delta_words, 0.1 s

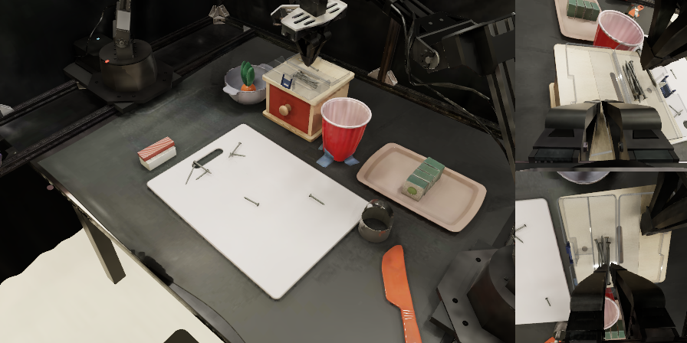R 106 461 784, -7 99 8, 73 0 68, 2. L 118 495 853, 24 58 -78, -79 -35 -50, 0. Camera 619, 0 71 70, 100 0 0

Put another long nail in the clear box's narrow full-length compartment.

R down 20 near 3 tipnear 1 tipright 1 close 2 L left 4 down 7 near 2 cw 1 tipleft 1
